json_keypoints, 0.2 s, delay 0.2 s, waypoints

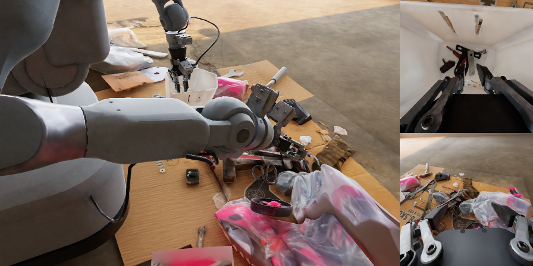R 417 -326 220, 78 24 -59, 28 -96 -2, 101. L 387 268 63, 2 -17 -98, -99 -10 0, 26. Camera -64 -801 718, 36 72 -59, 90 -44 1
{"right": {"points": [323.8, -354.5, 290.0, 400.0, -267.9, 220.8, 433.6, -384.6, 218.5]}, "left": {"points": [384.7, 288.9, 180.9, 363.4, 265.7, 62.8, 409.6, 270.3, 62.7]}}

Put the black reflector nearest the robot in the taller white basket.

{"left": {"points": [378.8, 282.4, 253.8, 356.6, 259.3, 135.7, 404.6, 264.0, 135.6]}}
